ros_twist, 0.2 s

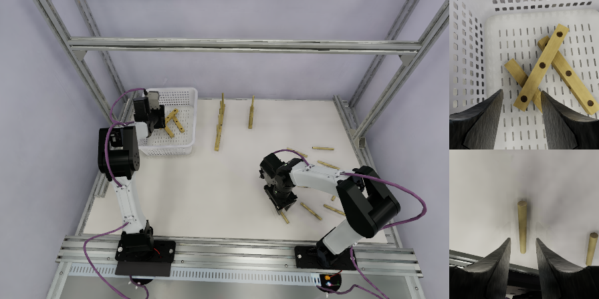R 165 -174 25, 2 2 -100, 50 -87 -1, 28. L 562 362 61, 84 -1 -54, -2 -100 0, 44. Camera -181 15 928, 56 3 -83, 4 -100 -1

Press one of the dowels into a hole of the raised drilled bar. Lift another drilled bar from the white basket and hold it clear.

right_twist: {linear: {x: 0.000, y: -0.001, z: 0.003}, angular: {x: 0.01, y: 0.01, z: 0.00}}
right_gripper: {position: 0.028}
left_twist: {linear: {x: -0.001, y: -0.003, z: -0.016}, angular: {x: 0.00, y: -0.02, z: 0.00}}
left_gripper: {position: 0.044}
